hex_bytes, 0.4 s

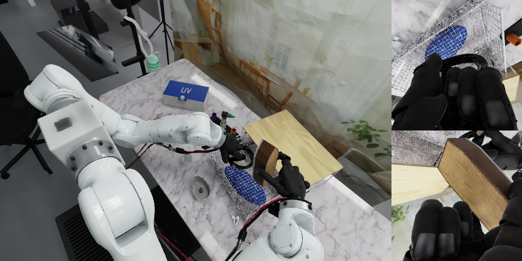R 239 617 316, -59 27 76, -79 0 -61, 52, tips -10 -102 198, 13 -163 197, 11 -119 114, 15 -111 103, 21 -115 96. L 137 766 417, -6 96 -28, 86 19 47, 11, tips -19 145 197, -15 153 196, -11 118 119, -7 114 105, 2 117 92. Camera 964, 0 80 60, 100 0 0

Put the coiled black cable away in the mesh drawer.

800800800800800800EE780080080080080080080080080080080080080080080084C8E2A3B81D80D807FFF800800800800800800800800800800800800800800800
